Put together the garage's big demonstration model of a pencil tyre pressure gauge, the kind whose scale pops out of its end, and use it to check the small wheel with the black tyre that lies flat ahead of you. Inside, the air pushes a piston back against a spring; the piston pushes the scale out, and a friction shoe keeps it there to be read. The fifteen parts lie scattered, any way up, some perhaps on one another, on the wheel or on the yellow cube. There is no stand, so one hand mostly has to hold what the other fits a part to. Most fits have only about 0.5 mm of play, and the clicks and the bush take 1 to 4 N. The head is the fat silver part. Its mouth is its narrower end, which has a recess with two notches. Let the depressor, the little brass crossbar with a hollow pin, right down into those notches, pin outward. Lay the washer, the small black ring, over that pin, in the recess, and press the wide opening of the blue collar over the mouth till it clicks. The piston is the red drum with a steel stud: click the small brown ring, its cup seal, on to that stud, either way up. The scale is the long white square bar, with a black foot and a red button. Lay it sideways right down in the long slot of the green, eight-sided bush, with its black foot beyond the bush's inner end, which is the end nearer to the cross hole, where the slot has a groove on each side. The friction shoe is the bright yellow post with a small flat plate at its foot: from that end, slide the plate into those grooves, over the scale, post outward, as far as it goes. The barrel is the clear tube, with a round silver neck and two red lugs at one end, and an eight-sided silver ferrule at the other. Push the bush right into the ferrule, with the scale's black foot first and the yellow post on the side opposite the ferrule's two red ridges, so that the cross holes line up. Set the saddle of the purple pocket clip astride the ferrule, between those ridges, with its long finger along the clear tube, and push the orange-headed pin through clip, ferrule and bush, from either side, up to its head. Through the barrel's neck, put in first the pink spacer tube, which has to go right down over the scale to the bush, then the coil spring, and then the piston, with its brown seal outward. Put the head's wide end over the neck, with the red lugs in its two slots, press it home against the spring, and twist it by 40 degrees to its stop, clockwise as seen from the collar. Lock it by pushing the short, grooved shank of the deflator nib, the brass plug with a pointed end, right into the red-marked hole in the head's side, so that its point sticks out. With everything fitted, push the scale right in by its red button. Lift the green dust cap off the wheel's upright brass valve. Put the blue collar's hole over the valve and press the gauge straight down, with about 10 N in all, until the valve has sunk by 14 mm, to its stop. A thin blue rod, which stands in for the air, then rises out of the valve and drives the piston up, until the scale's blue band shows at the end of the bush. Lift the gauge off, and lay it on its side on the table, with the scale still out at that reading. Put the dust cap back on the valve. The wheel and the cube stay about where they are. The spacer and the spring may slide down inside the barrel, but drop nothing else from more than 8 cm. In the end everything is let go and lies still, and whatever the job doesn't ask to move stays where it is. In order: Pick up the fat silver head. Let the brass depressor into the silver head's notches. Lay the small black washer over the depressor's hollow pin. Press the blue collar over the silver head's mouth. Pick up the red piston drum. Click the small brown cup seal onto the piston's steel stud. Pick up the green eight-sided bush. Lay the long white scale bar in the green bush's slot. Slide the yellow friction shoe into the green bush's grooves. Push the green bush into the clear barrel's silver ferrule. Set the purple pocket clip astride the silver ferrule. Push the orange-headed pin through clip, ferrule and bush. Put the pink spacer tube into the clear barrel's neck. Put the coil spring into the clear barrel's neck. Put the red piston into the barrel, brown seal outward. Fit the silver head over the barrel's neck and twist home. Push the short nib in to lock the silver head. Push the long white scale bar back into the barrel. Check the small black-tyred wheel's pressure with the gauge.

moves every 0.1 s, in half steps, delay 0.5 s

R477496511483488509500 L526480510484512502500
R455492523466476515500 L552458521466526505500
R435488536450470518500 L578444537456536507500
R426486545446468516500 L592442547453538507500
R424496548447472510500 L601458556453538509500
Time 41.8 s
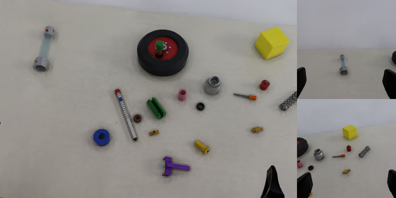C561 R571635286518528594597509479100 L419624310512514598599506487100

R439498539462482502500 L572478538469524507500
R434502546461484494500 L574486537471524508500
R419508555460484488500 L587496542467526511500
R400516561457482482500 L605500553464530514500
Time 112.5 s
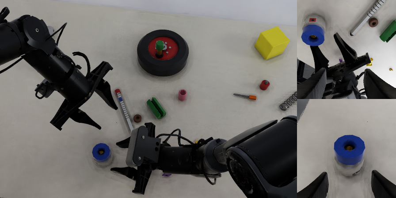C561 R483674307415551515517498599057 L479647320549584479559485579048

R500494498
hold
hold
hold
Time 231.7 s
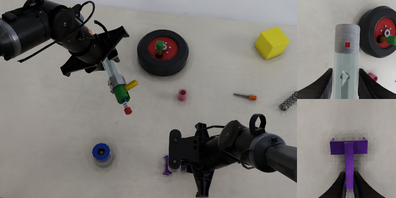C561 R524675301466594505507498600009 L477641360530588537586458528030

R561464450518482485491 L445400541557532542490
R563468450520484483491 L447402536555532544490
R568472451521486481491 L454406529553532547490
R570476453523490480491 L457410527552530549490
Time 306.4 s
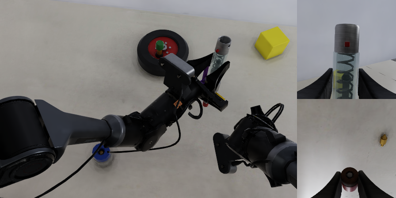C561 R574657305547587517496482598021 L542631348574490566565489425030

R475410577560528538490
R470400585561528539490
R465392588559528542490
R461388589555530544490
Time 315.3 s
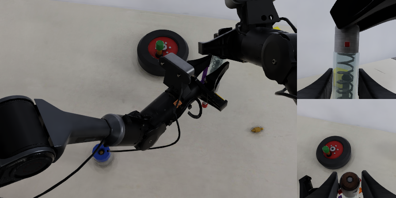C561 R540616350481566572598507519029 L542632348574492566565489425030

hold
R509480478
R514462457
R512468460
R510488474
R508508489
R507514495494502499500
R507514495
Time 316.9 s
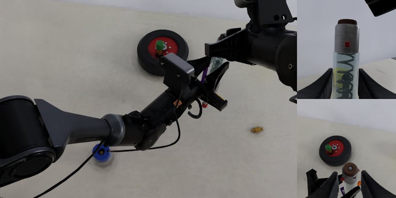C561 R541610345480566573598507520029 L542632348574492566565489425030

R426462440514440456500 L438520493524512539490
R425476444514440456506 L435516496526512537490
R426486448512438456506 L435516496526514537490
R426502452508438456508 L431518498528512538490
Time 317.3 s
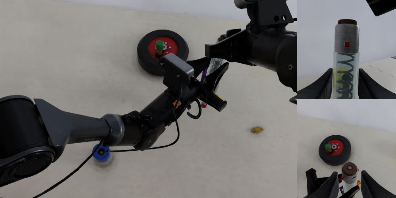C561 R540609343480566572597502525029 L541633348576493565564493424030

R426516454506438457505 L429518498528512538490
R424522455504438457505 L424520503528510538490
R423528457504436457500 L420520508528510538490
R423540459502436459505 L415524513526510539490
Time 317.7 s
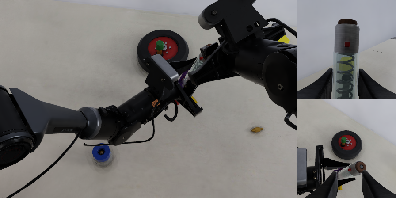C561 R527605334472568568581479555034 L530637347581502559558515420030

R424546463502436459500 L414526517526508537490
R426548463502436461505 L414528517523506535490
R425552461500436462500 L413530515521506535490
R428554462500434462506 L411530513519504534490
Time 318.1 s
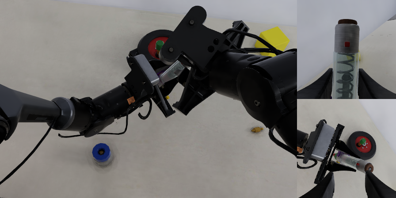C561 R517608327467573559556465575041 L520639348583508555549535420030

R430558462502434461500 L411532511517504532490
R434562463502434461505 L412538507513506532490
R436564463503434463500 L411540501511506533490
R440566466505434463500 L415546488507510531490
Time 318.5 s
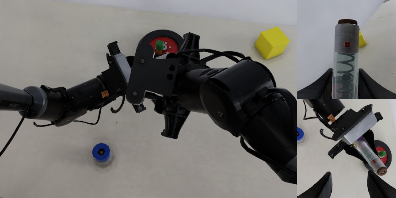C561 R504617319465582545513457589048 L505642352584516553536556426030

R441568468505434463500 L418550478504512530490
R443572470506436461507 L444544474499510522490
R446574474506436461507 L468532476498508514490
R450578477506436461506 L485518484497504509490
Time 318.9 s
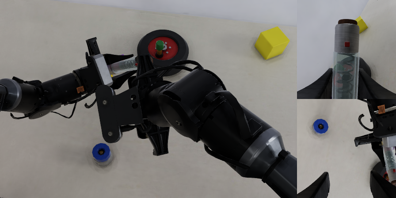C561 R495626313468589533477459588054 L492645355583522552526567430030

R453582483508436460500 L492512487499502506490
R454588489508436460500 L495510491
R454592493510436458500 L493512493
R455598497512436458500 L493514493
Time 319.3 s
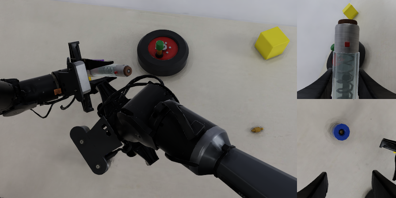C561 R487638308477594524440466573059 L481650353582531548514571431030

R455602499512436458500 L493512493
R470568500510456472500 L493510495
R482534501506476485500 L494508499
R488506500504490497500 L496504501
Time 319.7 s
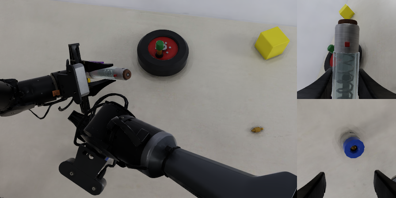C561 R479655305492597521411483543063 L481650352583532546511572431030

R488496502502494500500
R490498501
R492498501
R494500499
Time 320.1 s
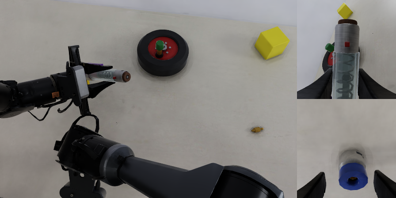C561 R475668305504597524402500518063 L480651351582533546510571431030

R496502499
hold
hold
hold
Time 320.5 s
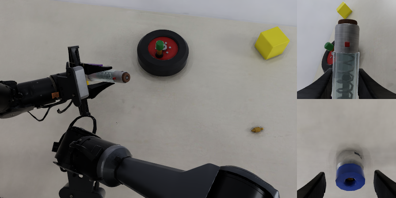C561 R474667305503597525401499516063 L480652351582534546510571431030

hold
R501518506
R504534512
R506542513
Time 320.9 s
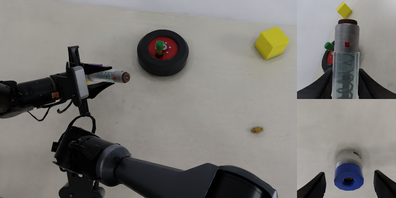C561 R474668305503597525401499516063 L480652351582534546510571431030

R506542511
R508536513
R510528513
R510524511
R509522509
R509524509
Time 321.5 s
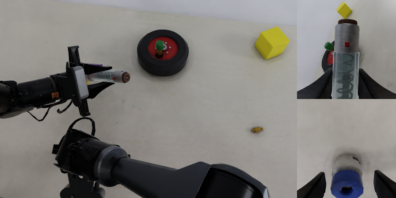C561 R473673306503597525401500514063 L480652351582534546510571431030

R509524509
R509520509
R509514507500502500486
R509510507500502500486
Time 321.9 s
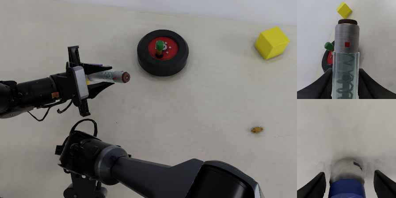C561 R473676307503597525401500514063 L480652351582534546510571431030

R509508505500502500460
R509508505500502500460
R509508503500502500460
R509506503500502500460
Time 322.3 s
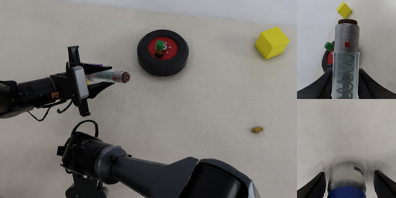C561 R474679308503597525401500513057 L480652351582534546510571431030

R509506503500502500460
R509506503
R509506503
R509506503
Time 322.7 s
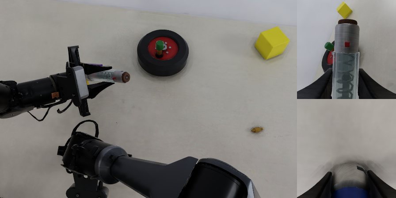C561 R474679308503597526401500513044 L480652351582534546510571431030

R509506503
R508506501
R509506503
R509506503
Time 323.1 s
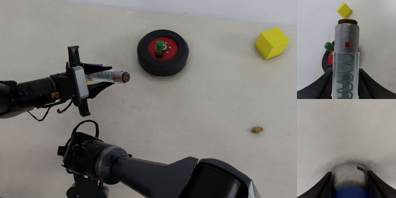C561 R474679308502597526401499512044 L480652351582534546510571431030

R509506503
R509506503
R508506501
R511478492498502498490 L528496488495506493490
R514450484496500499490 L555492476490514487490
R524446446492496499490 L573486463488520486490
R527444413488490504490 L586480453489524483490
R542456387487488506490 L584478443489524483490
R552468375487486508490 L580478438487524484490
R571472390492492515490 L569478431486524486490
R581470409497496521490 L562474426486524488490
R593462458508506527490 L546476441493520491490
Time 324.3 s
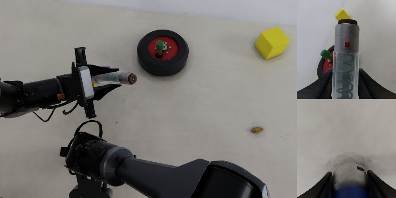C561 R477675305503597524401500512044 L486650348585532541510568427030

R599458501519514532490 L532478457497514494490
R589446551529522534490 L516488473497510496490
R577438584539524533490 L510494482497506496490
R562426602543524530490 L508496487500506498490
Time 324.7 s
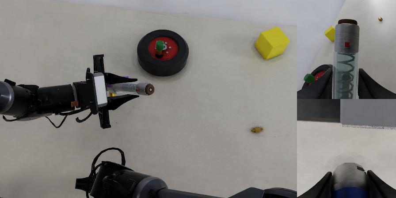C561 R492671284499598518400498505044 L498648338591529529506560421030

R554420607547522527490 L508496487
R550412608546518521490 L508494489
R550406606547516519490 L508496489
R549398600547512515490 L508494489
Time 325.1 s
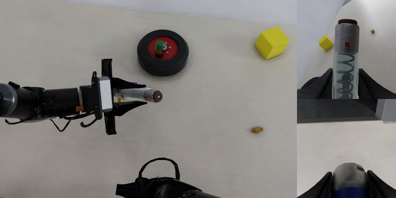C561 R507666286488595528402485512044 L501646334593527525504559420030

R549392596548510513490 L507494491
R550386590548508509490 L503498495
R547378586550506507490
R532366580550496507490
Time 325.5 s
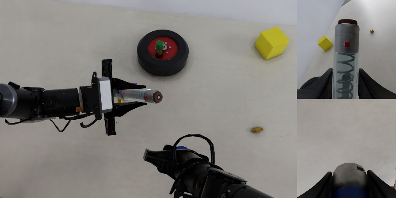C561 R519653305483582554407468519044 L501646333593527524503559420030

R517358574550488509490
R459402536529472520490
R409452499506460529490
R386494470489458534490
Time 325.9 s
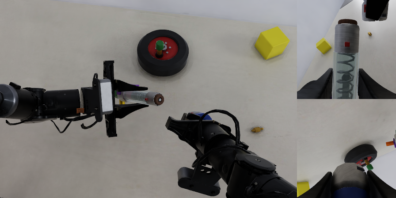C561 R529640320484567573409461516044 L502645332594527522502559420030

R385516459479462535490
R409518475483476525490
R434512494492488517490
R464502505498496510490
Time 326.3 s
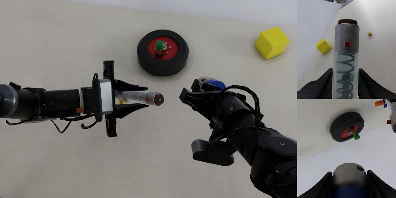C561 R529627327474554581411455502044 L502645332594527522502559420030

R483490509501500508490
R489484506503500508490
R488482504503500506490
R488482504503500506490
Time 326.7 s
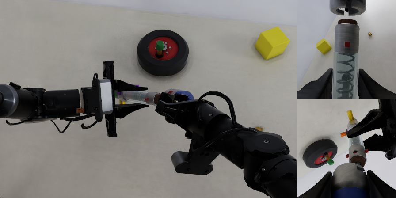C561 R512632322451556567420441491044 L502645332594527522502559420030

R490484503
R493486505
R495486505
R496490503
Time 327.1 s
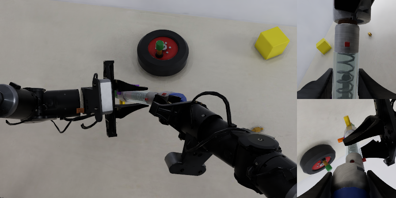C561 R511633322451555567420441490044 L502645332594527522502559420030

R496494501
hold
hold
hold
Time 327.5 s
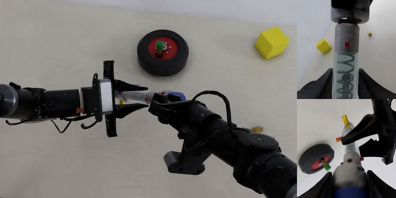C561 R510632323450554567421439491044 L502645332594527522502559420030

hold
R500500498500502500490
R498502498498506500490
R496504501498506500490
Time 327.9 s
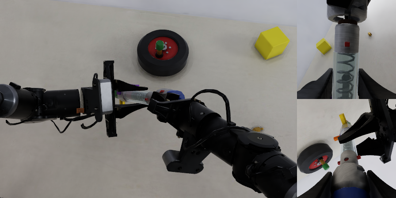C561 R509631323450554568422439490044 L502645332594527522502559420030

R499508504500506498490
R499510508
R497514509
R497514509
R497514507
R497514507
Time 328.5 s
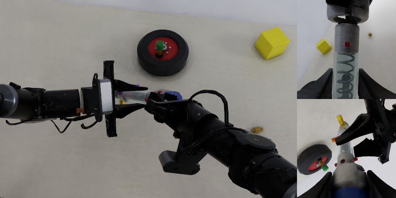C561 R508631323450553568422437492044 L502645332594527522502559420030

R497516507
R497514505 L504498497
R498512502 L503496495
R498510500 L505494495
